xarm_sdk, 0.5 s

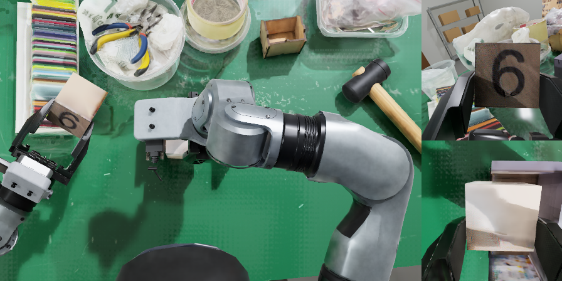R 257 2 77, 0 26 -97, 100 -8 -2, 51. L 283 160 118, 83 -56 5, -52 -79 -31, 51. Camera 130 -7 746, 18 -3 -98, -5 -100 2
right.set_servo_cartesian([257.5, 2.5, 76.9, -179.0, -15.1, 85.4])
right.set_gripper_position(534)
left.set_servo_cartesian([283.2, 160.2, 118.1, -81.6, -71.7, -132.3])
left.set_gripper_position(535)

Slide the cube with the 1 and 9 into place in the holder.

right.set_servo_cartesian([258.9, 14.9, 75.2, -179.1, -15.3, 85.3])
right.set_gripper_position(384)
left.set_servo_cartesian([283.4, 160.3, 118.2, -81.6, -71.7, -132.3])
left.set_gripper_position(385)
